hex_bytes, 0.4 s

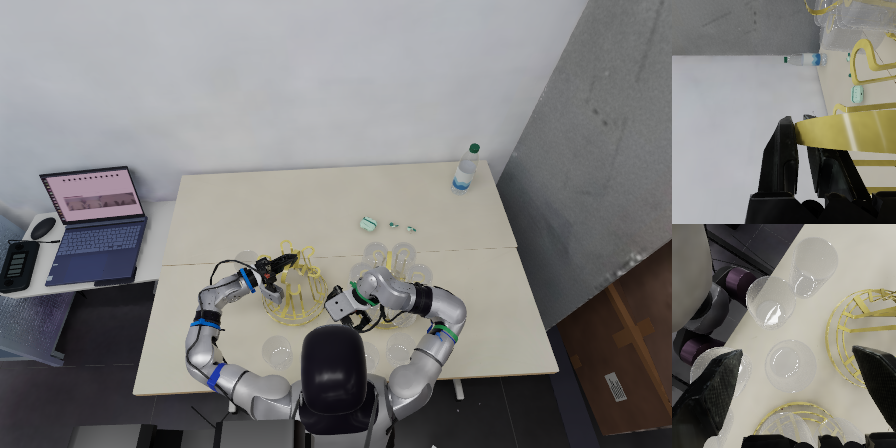R -22 922 322, -53 81 -25, -56 -11 82, 81. L -135 874 472, 86 5 51, -4 100 -4, 7. Camera 1128, -2 83 55, 100 3 0

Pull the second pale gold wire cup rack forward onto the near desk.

8C977EA379FF6546B400083A95D7A68048497F0FFF
